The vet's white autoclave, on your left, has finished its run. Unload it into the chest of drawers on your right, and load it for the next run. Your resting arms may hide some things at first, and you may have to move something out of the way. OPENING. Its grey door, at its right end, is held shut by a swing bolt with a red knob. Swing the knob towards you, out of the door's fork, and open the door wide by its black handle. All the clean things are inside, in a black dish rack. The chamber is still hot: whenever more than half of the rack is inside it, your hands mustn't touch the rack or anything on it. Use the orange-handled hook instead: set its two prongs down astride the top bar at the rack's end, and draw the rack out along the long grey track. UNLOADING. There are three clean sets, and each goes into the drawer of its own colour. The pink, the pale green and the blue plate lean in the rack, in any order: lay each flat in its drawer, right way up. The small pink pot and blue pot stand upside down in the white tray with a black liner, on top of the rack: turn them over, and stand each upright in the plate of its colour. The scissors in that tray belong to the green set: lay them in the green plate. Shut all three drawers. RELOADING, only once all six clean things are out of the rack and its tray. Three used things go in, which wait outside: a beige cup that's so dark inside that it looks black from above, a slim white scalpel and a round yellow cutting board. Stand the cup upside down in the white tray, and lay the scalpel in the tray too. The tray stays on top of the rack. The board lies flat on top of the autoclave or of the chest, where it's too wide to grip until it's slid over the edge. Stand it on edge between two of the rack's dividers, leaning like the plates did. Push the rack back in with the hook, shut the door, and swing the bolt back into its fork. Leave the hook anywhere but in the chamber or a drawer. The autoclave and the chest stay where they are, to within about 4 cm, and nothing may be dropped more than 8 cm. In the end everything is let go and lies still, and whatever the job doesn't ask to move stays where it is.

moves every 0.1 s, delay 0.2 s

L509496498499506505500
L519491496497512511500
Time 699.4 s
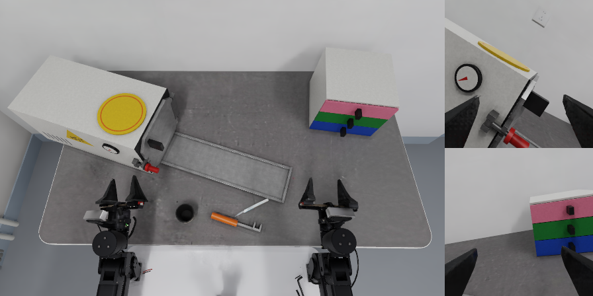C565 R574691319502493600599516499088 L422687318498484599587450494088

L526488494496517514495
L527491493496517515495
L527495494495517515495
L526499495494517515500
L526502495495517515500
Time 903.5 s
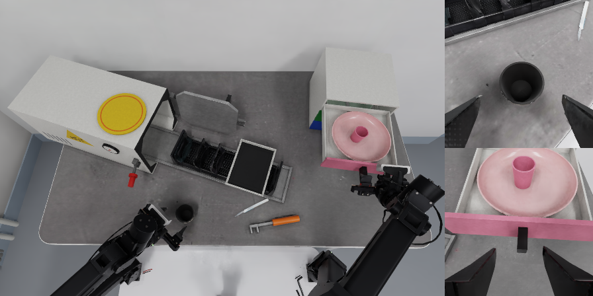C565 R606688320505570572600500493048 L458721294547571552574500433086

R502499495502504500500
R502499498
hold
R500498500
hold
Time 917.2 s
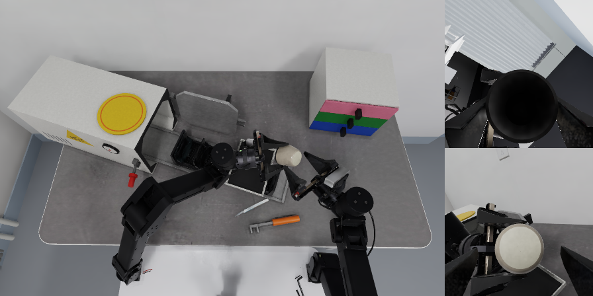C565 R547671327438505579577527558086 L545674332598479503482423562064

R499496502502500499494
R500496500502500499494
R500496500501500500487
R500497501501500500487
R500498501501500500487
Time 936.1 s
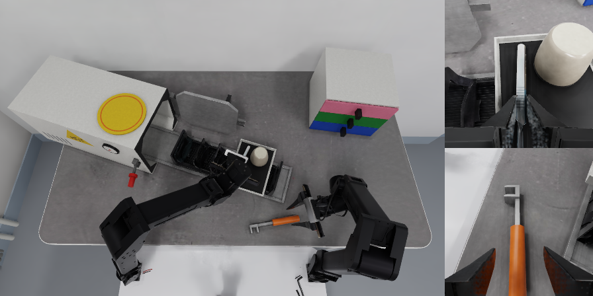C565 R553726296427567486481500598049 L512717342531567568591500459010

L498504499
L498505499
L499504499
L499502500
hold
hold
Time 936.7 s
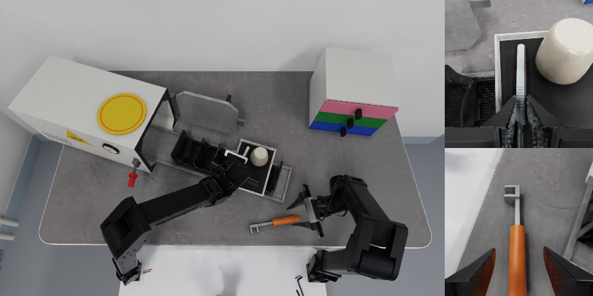C565 R553726296427567486481500598049 L512718341530567568591500459010

R494513498500501500500 L500500500500500501515
R488527496 L500500500500500501515
R489525499500502500500 L500500499500500501511
R493522503
R495522503
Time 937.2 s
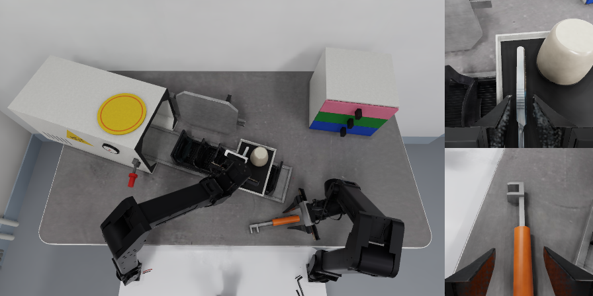C565 R550732294427566485481501598049 L512718342529567568592501460023

R497515502501501499460
R499506503501500500460
R500501502500500500465
R500501501500500500479
R500501501501500500478
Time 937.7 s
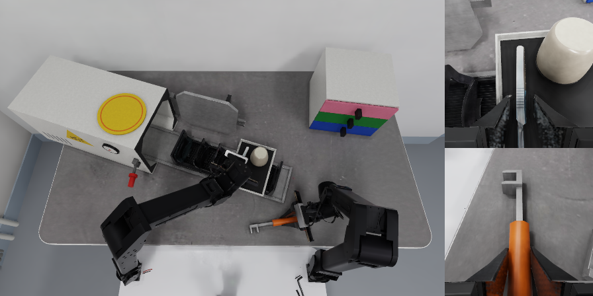C565 R548739294426566486483501598022 L512718341529568568591501460023

R500501501501500500478
R500487501 L496478496
R500473501 L492457492
R500464499 L477453503500494499500
R499464496 L462465515499488500500
R499477495 L457482520497487502495
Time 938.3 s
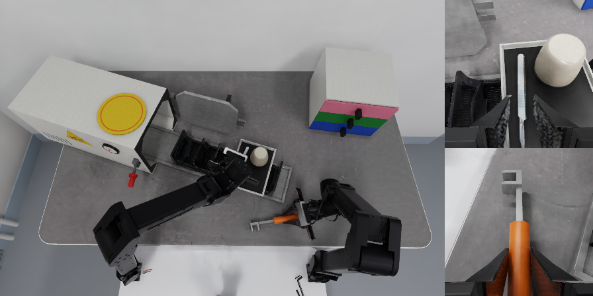C565 R548732296427567488483498598022 L510708340529567568592501460023

R499491496 L460488520498488501495
R500498497 L467489518499489500500
L479492511499493500500
L478491512499493500500
L473489515499491499500
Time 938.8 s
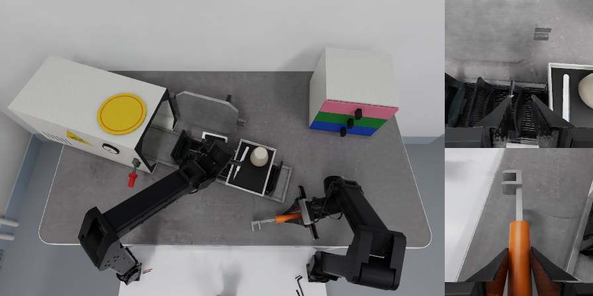C565 R548725295426567487483500599022 L493699349515569571597501478019

L468487519499489499500
L478491512499493499500
L479492511499494500493
L473490514499492500493
L468488519499490499500
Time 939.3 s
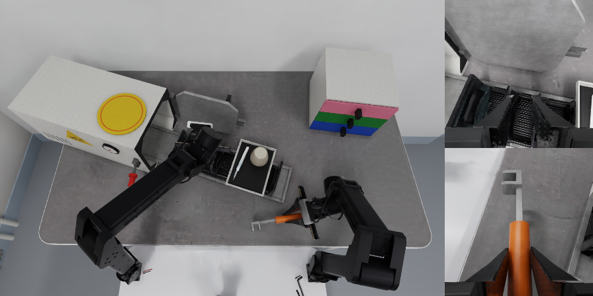C565 R548725295426566487483501599022 L482695356506570571600501490018

L479494512499493499500
L480494511499493500500
L475492514499492500500
L467488518499490500500
L477493512499493500500
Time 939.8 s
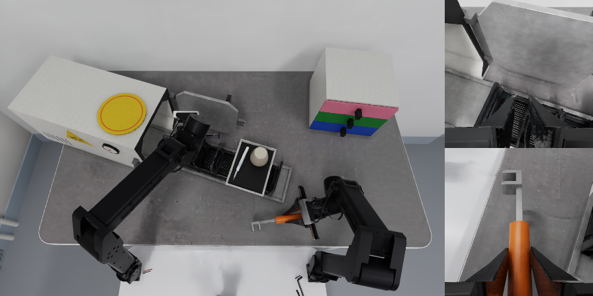C565 R548725295426566487483501599022 L471690363497570571600501503013

L479494511499493500495
L474492514498491500495
L467489518499489500500
L477494511499493500500
L479495510498493500500
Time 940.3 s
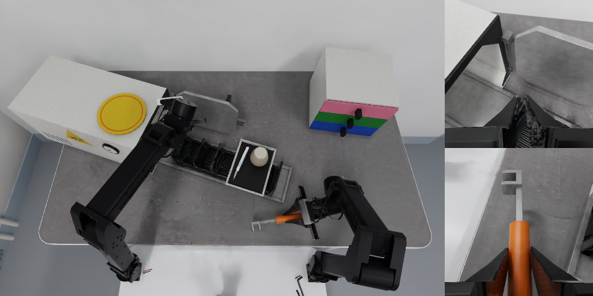C565 R548725295426566487483501599022 L458685371487571569599501517006

L475492514498492500500
L470491516499490500500
L477495510499493500500
L482496508498494500494
L484496508498495500494
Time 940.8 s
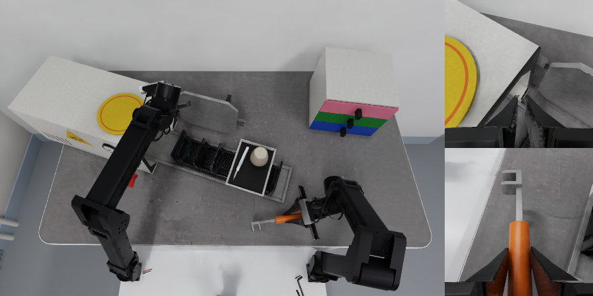C565 R548725295426566487483501599022 L445681378478571566595502530006

L483497507499495500500
L486498505499496500500
L489497505499496500500
L491498504499497500500
L491499503499497500500
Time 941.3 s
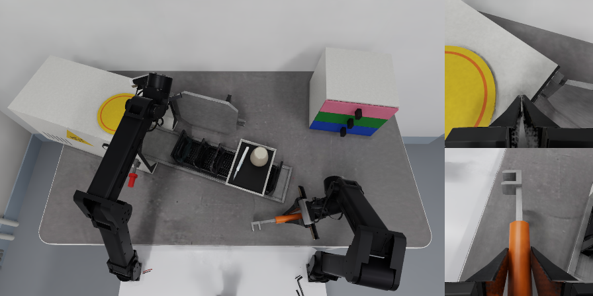C565 R548725295426566487483501599022 L439678382473572564593502537000

L491499503499497500500
L491499503500497500500
L491500503500497500500
L494500502
L496500501
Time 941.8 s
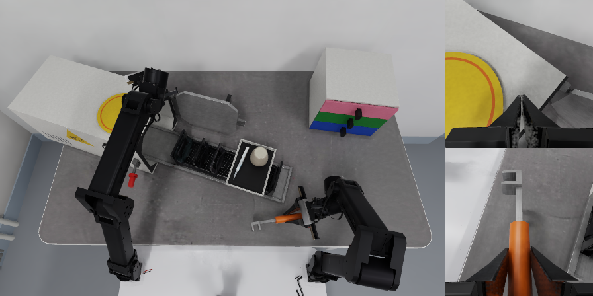C565 R548725295426566487483501599022 L436677384471572562591502540000

L498501500
L498501500
L498501500
L498501500
L498501500
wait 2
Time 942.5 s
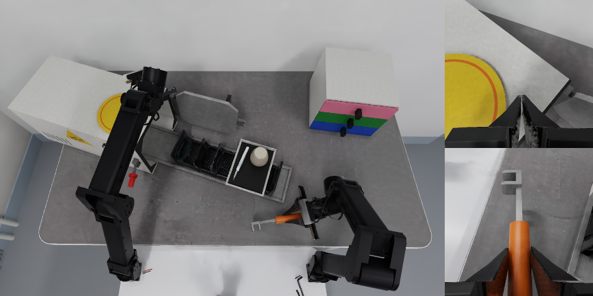C565 R548725295426566487483501599022 L435677384470572562591502542000

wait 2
L499503499
L499506499
L499505499500500499500
L499502499
L500503500
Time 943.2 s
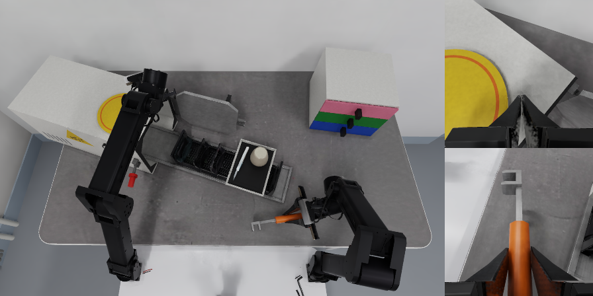C565 R548725295426566487483501599022 L434680384469573560591503542000

L502504501
L502503501
L502503501
L502503501
L502503501
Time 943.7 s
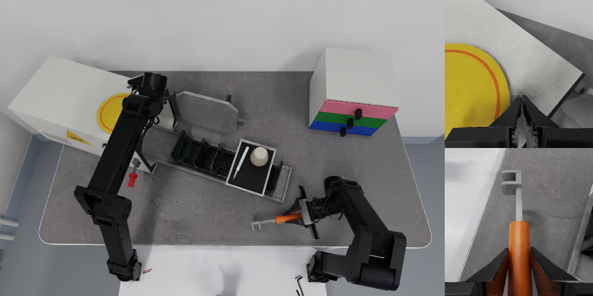C565 R548725295426566487483501599022 L433683383469574560590503543000

L502504501
L502506500
L502507500
L500500500500500500500
hold
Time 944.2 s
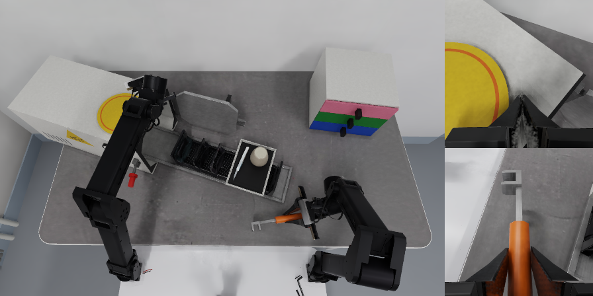C565 R548725295426566487483501599022 L433684384469572562590502543000

hold
hold
L489501495
L478501490
L472502487
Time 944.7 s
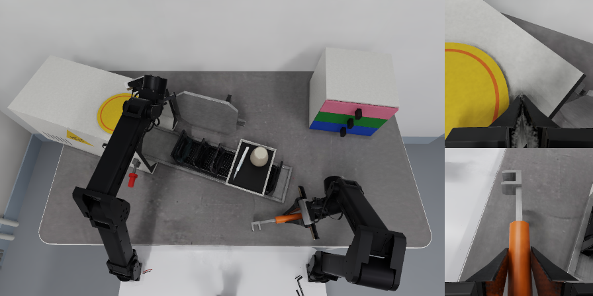C565 R548725295426566487483501599022 L433684383469572562590502543000

L470502487
L472502488
L472502488
L474502488
L478502489
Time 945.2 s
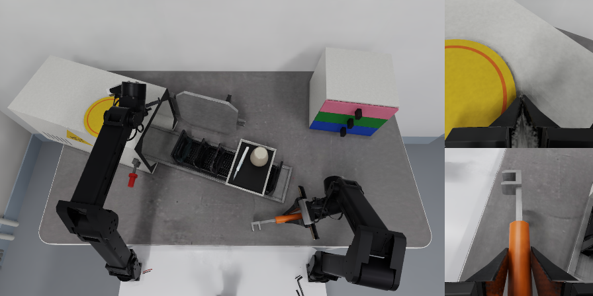C565 R548725295426566487483501599022 L420684378469572563590501543000

L483501492
L490502495
L492502495
L491502495
L491502494
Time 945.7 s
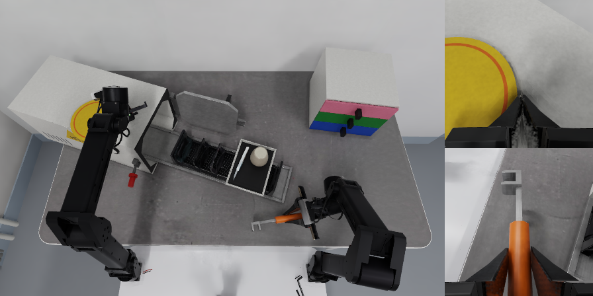C565 R548725295426566487483501599022 L412684374470572563590501543000

L491502495
L492502495
L492502495
L492502495
L494502496
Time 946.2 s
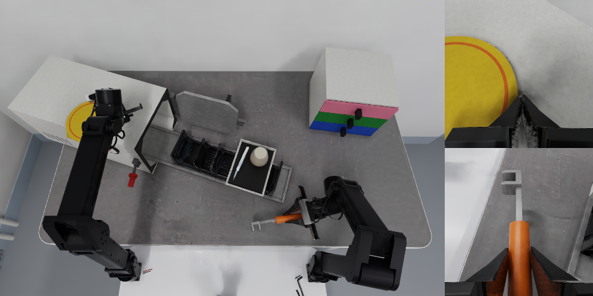C565 R548725295426566487483501599022 L408684373470572563590500543000

L497502497
L499502498
L499502498
L499502498
L499502498
L500502498
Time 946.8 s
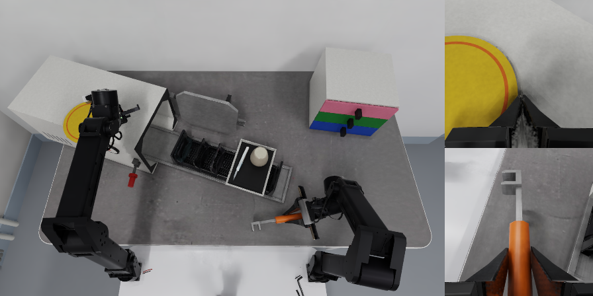C565 R548725295426566487483501599022 L406684372470572563591501542000

L500502498
L500502499
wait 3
R505490503507503498490 L500490496502500496514
R510480505515505497490 L500478492504500491506
R513475505518506497490 L496480487508499486500
R513475504518505497490 L494484487512499483500
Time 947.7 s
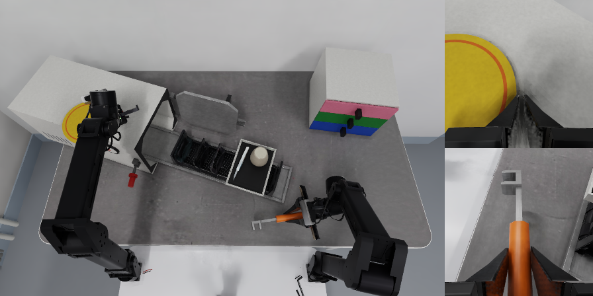C565 R549722295427568493485494599022 L406683370472573562591499542005

R513474505519505498490 L493488488514500481506
R513474506519505498490 L495487490515501480506
R512475508520505498490 L495485490515501481505
R511477510520505498490 L495485490515502481500
R510482514520505498490 L494485490515502481505
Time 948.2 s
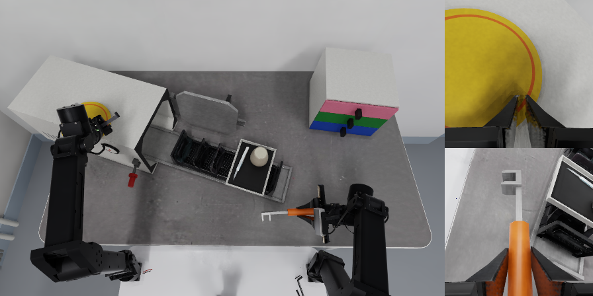C565 R557711298432570523494464593022 L400682360489571569584470545007

R510486518521505498490 L494484489515502482500
R510492523522506498490 L494484489515501482505
R510496526522506498490 L494484488515501483500
R510500530521506498490 L494484488515502483505
R511501532522507498490 L493484487515502483500
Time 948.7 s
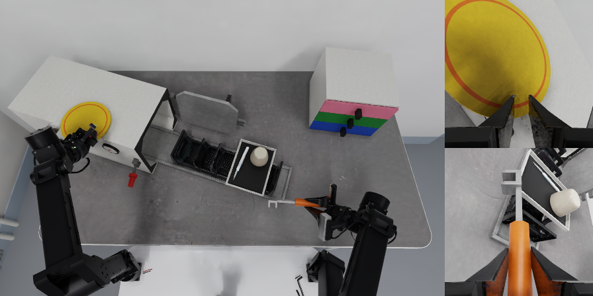C565 R562705305439561550499437577022 L395681351508560580568438540014

R511501533522507497490 L493484487515502483505
R511499534523507497490 L493484486515502484500
R511498535523507497490 L493484486515502484500
R512497535523507497490 L492484486515502484500
R509493524516505498490 L491487490514502485506
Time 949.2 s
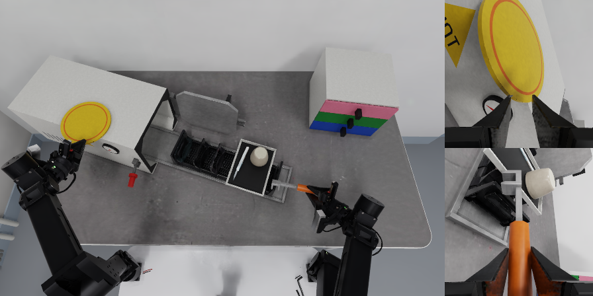C565 R566709317447545572502416554022 L390680342522541589544415529020

R506490512509503498490 L490490493514502485506
R503491505504501499490 L489495499514502486506
R502495503 L489496503513503489500
R502496503 L492493504511503493500
R502496503 L494492503509502496500
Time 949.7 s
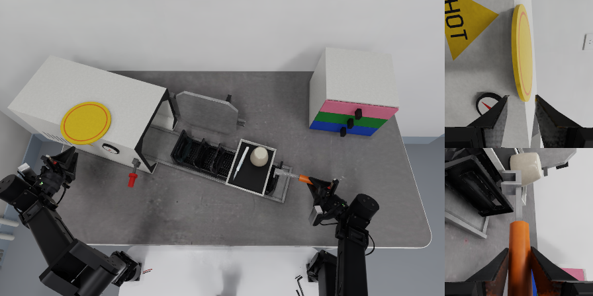C565 R568709324451534580503409541022 L383682338528519594515402515028

R501496502 L496493503508502497500
R501497502 L497494502507502498500
R501499501 L498493502506502499500
L499493502506502499500
L499495502506502499500
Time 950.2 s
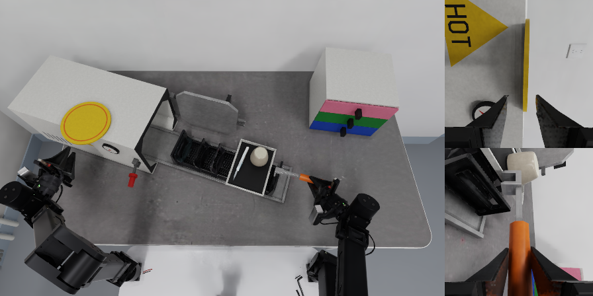C565 R568708324452533581503408539022 L379684339529507595502400507029

L499494502506503500500
L501492501505502502500
L503491500504502503500
L504492500503502504500
L504493500502502504500
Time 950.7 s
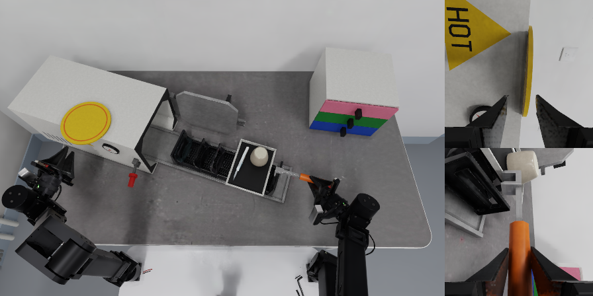C565 R568708324452533581503408539022 L377686340530502595496400503029

L503493500502502504500
L503493500503502504500
L503494500503501504500
L502496500
L501498500
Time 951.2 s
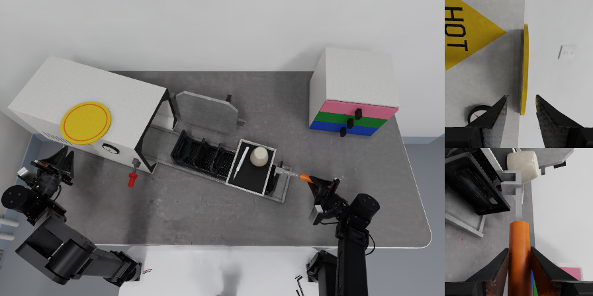C565 R568708324452533581503408539022 L377684340531501595498400501029

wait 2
L505500512500501500500
L510500524
L506502519
L501502515
L501501517
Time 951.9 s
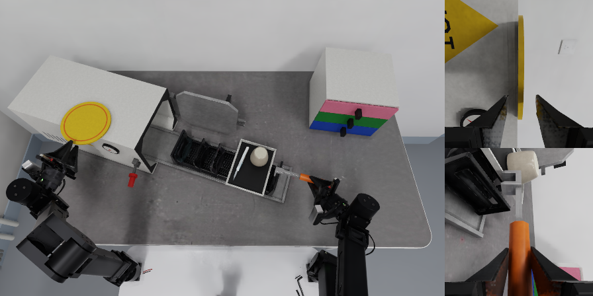C565 R568708324452533581503408539022 L381683345534500594499400500029

L501501513499499500471
L499502505499499500471
L497502501499498500486
L498502501499498499495
L497502501499499499495
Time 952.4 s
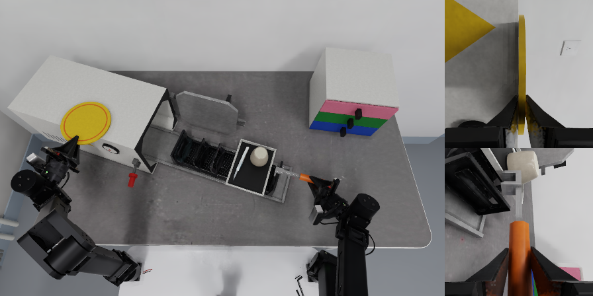C565 R568708324452533581503408539022 L382683350533501594500400501006

L497502501499499499495
L498484500
L498467500
L498472500
L499487500
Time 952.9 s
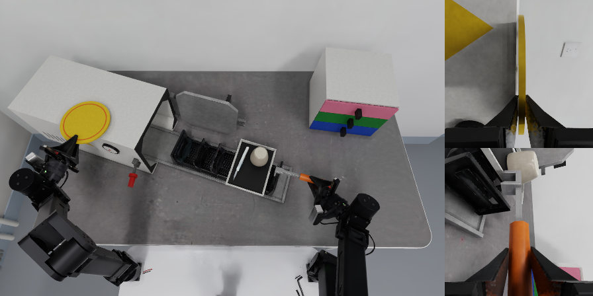C565 R568708324452533581503408539022 L382681350533502594498400502006

hold
L500497499
L500496499
L500496499
L501496500
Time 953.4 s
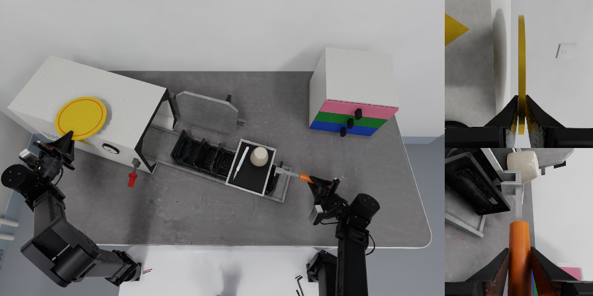C565 R568708324452533581503408539022 L381676350532502595498400503006

L501496500
L501497500
hold
hold
hold
hold
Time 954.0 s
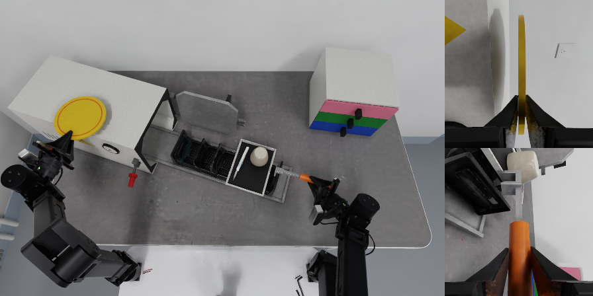C565 R568708324452533581503408539022 L382675350532501595499400502006

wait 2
L514498496500500501495
L529496491501501502495
L536497490500501503495
L534500490499500502495
L532500490499499502495
L532500490499500502495
L533500491499500503495
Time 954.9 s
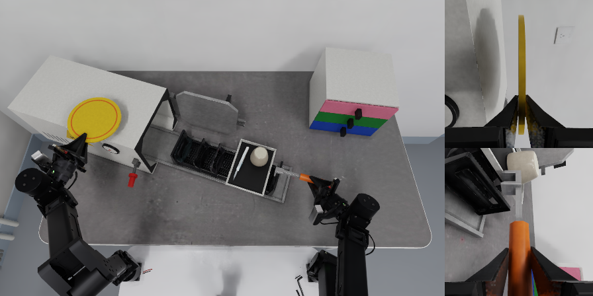C565 R568708324452533581503408539022 L396672346534501594503400500006

L533501491499500503495
L532502491499500503495
L532504493499500505495
L534505494499501507495
L533507495499502508495
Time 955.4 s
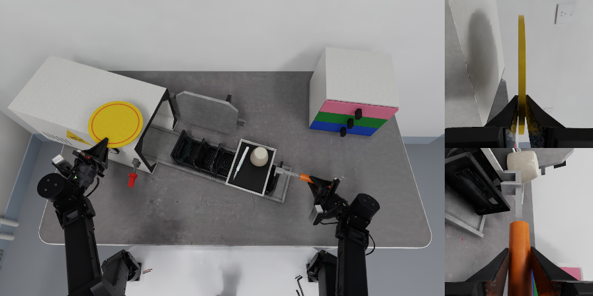C565 R568708324452533581503408539022 L414670341537502593509400499006

L532511497499503512495
L533515500500504516495
L522514501500503513495
L519515503501504514495
L522517505502505517495
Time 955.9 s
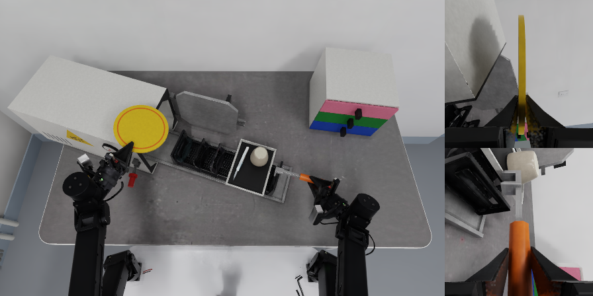C565 R568708324452533581503408539022 L432673339543508590525403497006

L528519505501507520495
L527518505502507521495
L526517506503507521495
L527517506503507521495
L527517505503507521495
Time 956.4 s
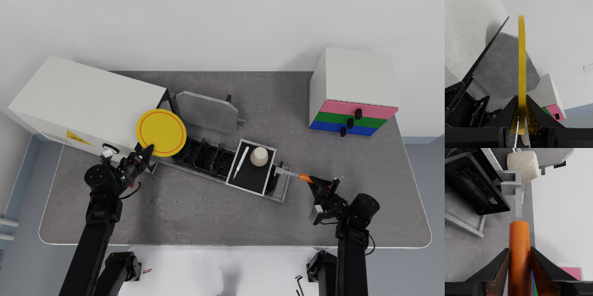C565 R568708324452533581503408539022 L444681341549520585550414491006

L527517505503507521495
L524515506503506519495
L520513505502505516495
L515511504502504513495
L508506503501502508495
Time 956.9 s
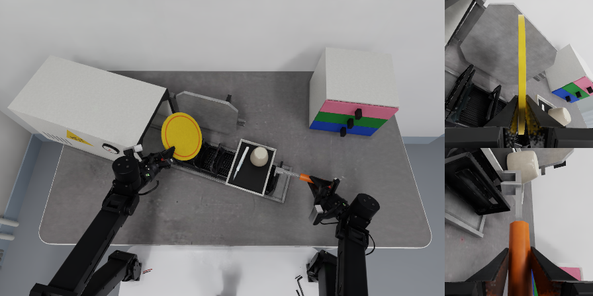C565 R568708324452533581503408539022 L458689344551534579572433482006

L506505502501502507495
L508504502501502507495
L508505502501502507495
L507505502501502506495
L506504502501502505495
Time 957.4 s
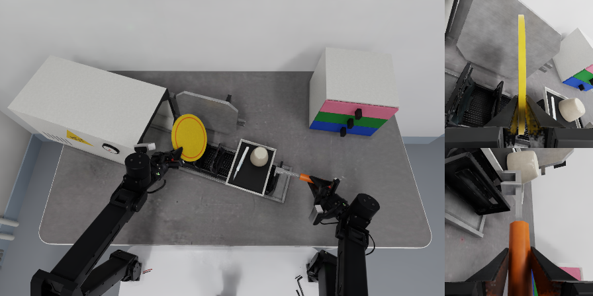C565 R568708324452533581503408539022 L463693345550539577579443477006

L506504502501502505495
L506504502501502505495
L504503501501501504495
L502502501
hold
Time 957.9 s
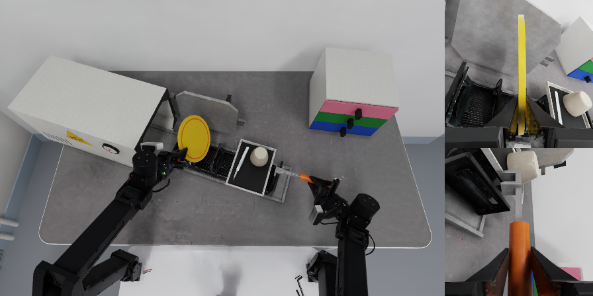C565 R568708324452533581503408539022 L466695345550542575582449474006

hold
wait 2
L501512500501499499495
L503525500501499497495
L503533500500498495495
L502529500501498494495
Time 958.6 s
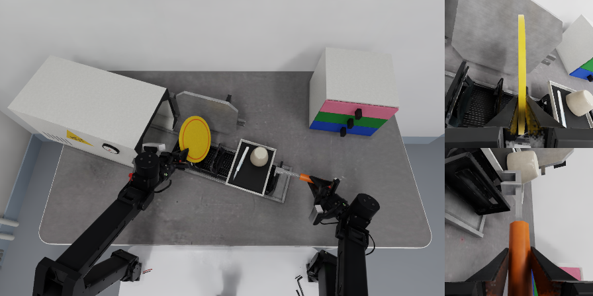C565 R568708324452533581503408539022 L467698345550542576583450474006

L502515501502499494495
L501511502501499493495
L500511502499500492495
L499514500498500492495
L500511499498500493495
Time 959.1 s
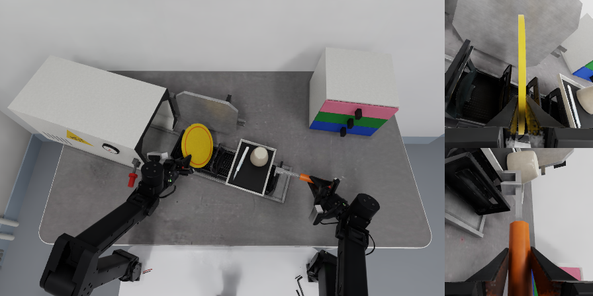C565 R568708324452533581503408539022 L468710346551539577579444476006

L501507499499500495495
L500505500499500494495
L500507499498500493495
L500508499498501493495
L500507499498501493495
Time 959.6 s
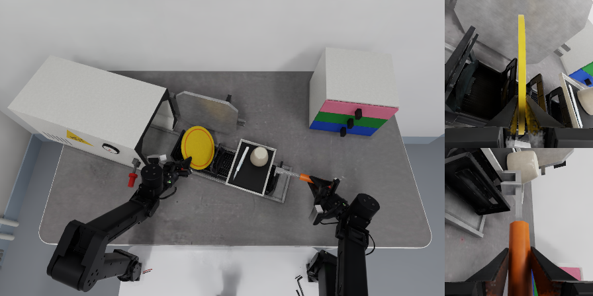C565 R568708324452533581503408539022 L467715346554536576574436478006

L500506499498500494495
L500504498499500496495
L499503498
L499502498
L499502498
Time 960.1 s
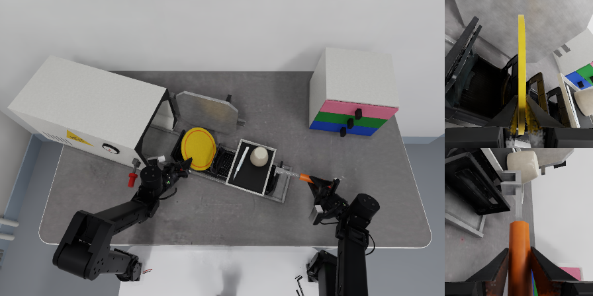C565 R568708324452533581503408539022 L468717346557533575569431479006

L499502498
L500502499
hold
hold
R500506500 L499501499499500500525
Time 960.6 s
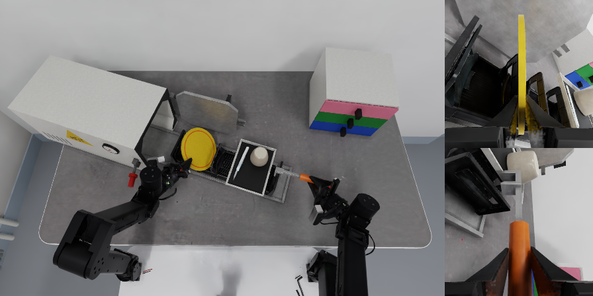C565 R568708324452533581503408539022 L468717346557533575568430479006

R501513500 L499501499499500500525
R501515500 L500501499499500500517
R501513501 L500503499
R500512501 L500503499
R500512501 L500503499
